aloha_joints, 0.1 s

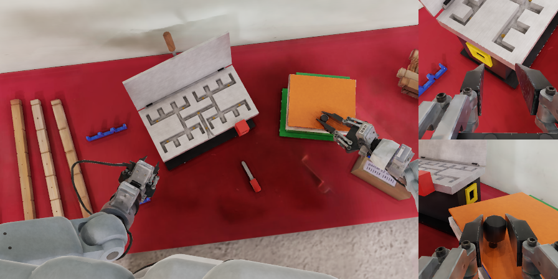R joints -35 43 -38 54 53 40 -45, 482 -180 174, 45 86 -23, 89 -45 5, 24. L joints 71 -15 33 -123 -53 -3 -43, 291 247 188, 69 -13 -72, -29 -95 -11, 33. Camera 122 68 1431, 20 3 -98, 16 -99 0
[1.233, -0.264, 0.584, -2.142, -0.933, -0.048, -0.744, 0.32, -0.618, 0.755, -0.663, 0.948, 0.921, 0.695, -0.781, 0.24]

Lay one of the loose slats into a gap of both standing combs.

[1.274, -0.228, 0.564, -2.069, -1.090, -0.198, -0.750, 0.33, -0.672, 0.779, -0.581, 0.929, 0.856, 0.688, -0.789, 0.00]
